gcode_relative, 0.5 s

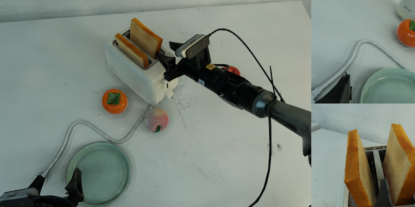R 461 -27 213, 76 62 -21, 61 -78 -9, 47. L 168 273 126, 90 -12 -41, 0 -95 30, 100. Camera 24 47 767, 45 -5 -89, -10 -99 0

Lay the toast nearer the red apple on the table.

T1 G91 G1 X32.6 Y22.0 Z-15.9 A-0.4 B0.0 C0.7 S47.6
